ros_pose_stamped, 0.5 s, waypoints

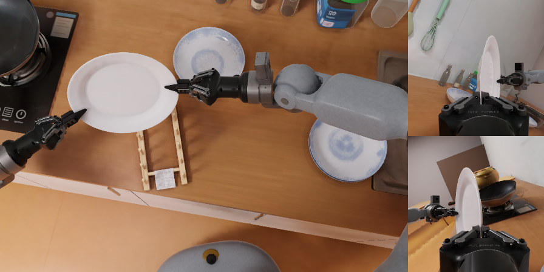R 533 47 205, 26 94 -20, 89 -32 -33, 4. L 515 259 181, 42 -91 5, -83 -36 43, 3. Camera 152 27 1058, 28 -5 -96, -17 -99 0
right_pose: {position: {x: 0.5329, y: 0.0474, z: 0.2051}, orientation: {x: -0.688, y: -0.354, z: -0.431, w: 0.464}}
right_gripper: {position: 0.0041}
left_pose: {position: {x: 0.5155, y: 0.2589, z: 0.1808}, orientation: {x: 0.647, y: -0.236, z: 0.509, w: 0.516}}
left_gripper: {position: 0.0033}

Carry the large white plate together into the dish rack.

right_pose: {position: {x: 0.5434, y: 0.0094, z: 0.2003}, orientation: {x: -0.645, y: -0.360, z: -0.502, w: 0.450}}
right_gripper: {position: 0.0000}
left_pose: {position: {x: 0.5396, y: 0.2220, z: 0.1855}, orientation: {x: 0.615, y: -0.304, z: 0.538, w: 0.490}}
left_gripper: {position: 0.0000}
